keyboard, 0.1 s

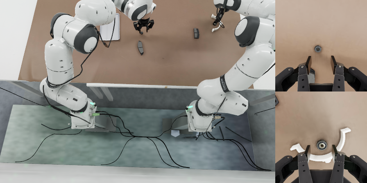R 590 1019 862, 1 100 1, 42 -2 91, 49. L 48 1024 764, 1 100 2, 99 -1 14, 49. Camera 1069, 1 96 29, 100 -1 0

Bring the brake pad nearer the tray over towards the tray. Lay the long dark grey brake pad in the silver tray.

R> a8 s5 e4 z7 L> a2 f1 s14 z16
